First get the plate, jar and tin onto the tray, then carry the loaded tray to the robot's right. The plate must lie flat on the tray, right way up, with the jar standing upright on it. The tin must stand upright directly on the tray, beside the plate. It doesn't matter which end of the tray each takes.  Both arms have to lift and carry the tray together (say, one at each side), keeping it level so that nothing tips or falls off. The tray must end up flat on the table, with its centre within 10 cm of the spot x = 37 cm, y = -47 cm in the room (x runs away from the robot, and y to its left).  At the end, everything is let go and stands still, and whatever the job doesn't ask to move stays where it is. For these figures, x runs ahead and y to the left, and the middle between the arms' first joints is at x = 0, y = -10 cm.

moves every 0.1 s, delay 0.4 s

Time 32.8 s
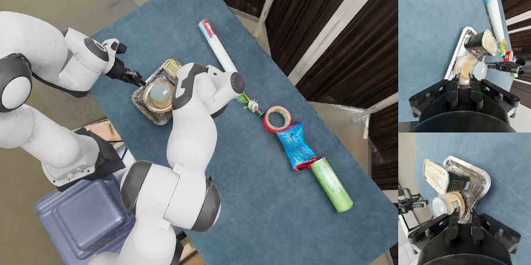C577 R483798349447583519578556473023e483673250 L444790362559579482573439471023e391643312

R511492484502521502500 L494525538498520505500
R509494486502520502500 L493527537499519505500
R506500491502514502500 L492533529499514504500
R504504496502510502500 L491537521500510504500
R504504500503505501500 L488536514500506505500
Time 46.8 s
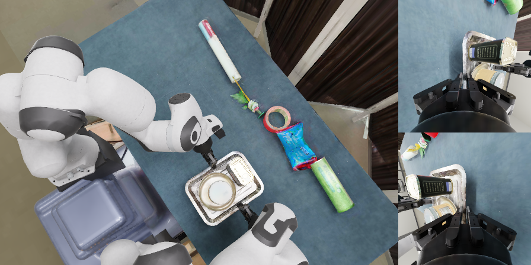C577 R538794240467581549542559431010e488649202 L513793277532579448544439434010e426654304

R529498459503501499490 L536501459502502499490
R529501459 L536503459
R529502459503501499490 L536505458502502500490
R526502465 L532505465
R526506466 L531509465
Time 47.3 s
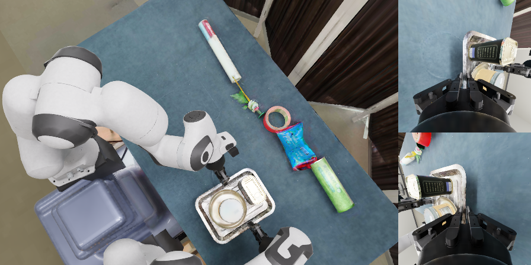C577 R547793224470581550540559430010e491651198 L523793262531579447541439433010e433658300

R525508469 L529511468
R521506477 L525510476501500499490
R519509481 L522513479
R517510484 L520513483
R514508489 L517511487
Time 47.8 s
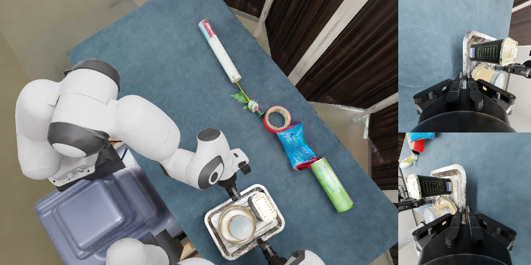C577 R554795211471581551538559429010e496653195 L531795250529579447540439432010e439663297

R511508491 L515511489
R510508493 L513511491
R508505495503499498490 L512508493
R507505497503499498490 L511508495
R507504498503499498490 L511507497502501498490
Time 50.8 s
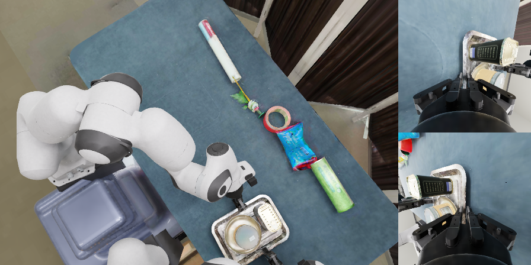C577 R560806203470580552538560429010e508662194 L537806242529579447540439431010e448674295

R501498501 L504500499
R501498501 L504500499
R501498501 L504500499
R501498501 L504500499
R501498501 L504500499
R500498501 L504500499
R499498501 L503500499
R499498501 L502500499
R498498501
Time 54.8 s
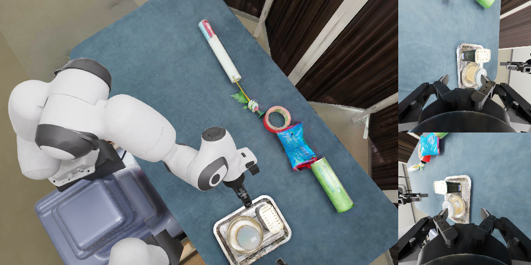C577 R568784194473580554541560432085e499655189 L537783250533579448536439430085e434659296

R495500495498500503500 L493498502
R495500495498500503500 L497498500
R495500495498500503500 L499499499
R495500495498500503500
R495500495497500503500
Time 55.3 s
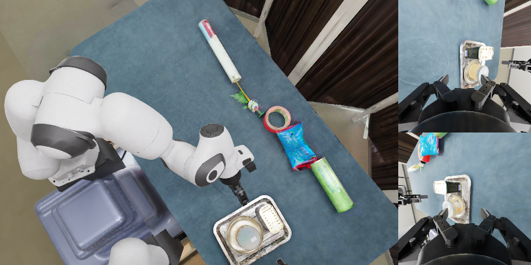C577 R568784194473580554541560431085e499655189 L533784252530580447539439430085e432658296

R495500495497500503500
R496500496498501502500
R497499497
R497499498
R497499498
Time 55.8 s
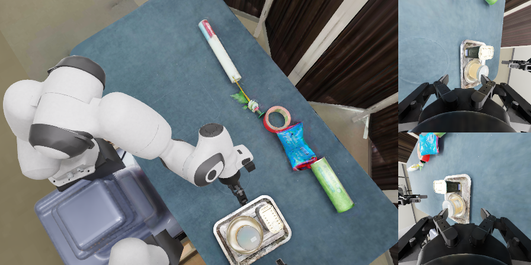C577 R567784193472580553540560431085e499655189 L532783252530580447539439431085e432657296

R497499498
R497499498
R497499499
R498499499
R498499500
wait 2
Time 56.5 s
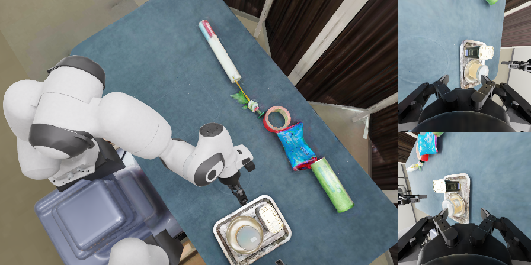C577 R567784193472580553539560430085e499655189 L532783252530579447539439431085e432657296

hold
hold
hold
hold
hold
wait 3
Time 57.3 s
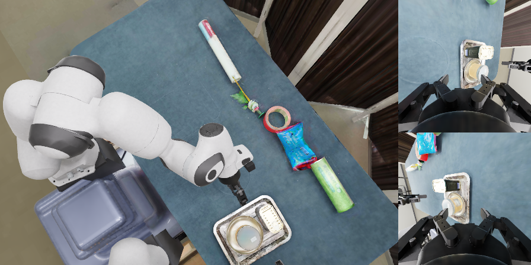C577 R567783193471580553539560430085e498655189 L532783252530579447539439431085e432657296

hold
hold
hold
hold
hold
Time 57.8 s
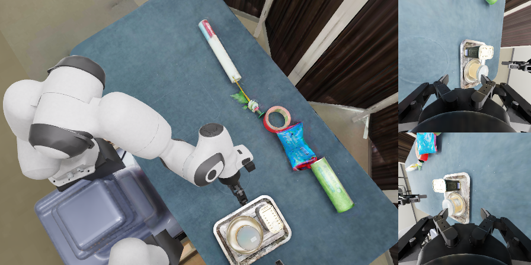C577 R566783193471580553539560430085e498655189 L532783252530579447539439431085e432657296

hold
hold
hold
hold
hold
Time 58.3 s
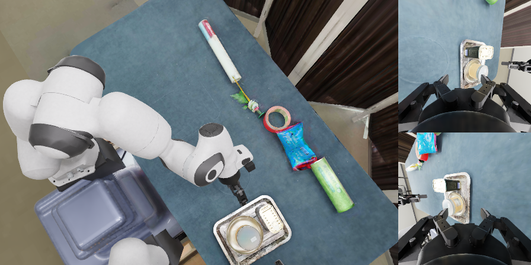C577 R566783193471580553539560430085e498655189 L532783252530579447539439431085e432657296

done
